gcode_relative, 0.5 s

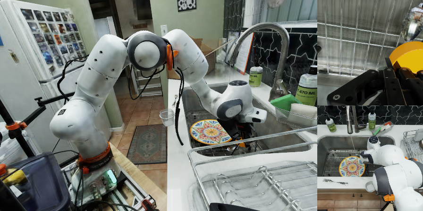R 583 -377 93, 18 -12 -98, 59 81 1, 6. Camera -93 -593 659, 55 71 -43, 74 -66 -14

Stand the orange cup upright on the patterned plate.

G91 G1 X15.6 Y66.3 Z1.5 A-0.1 B-0.3 C9.3 S0.0
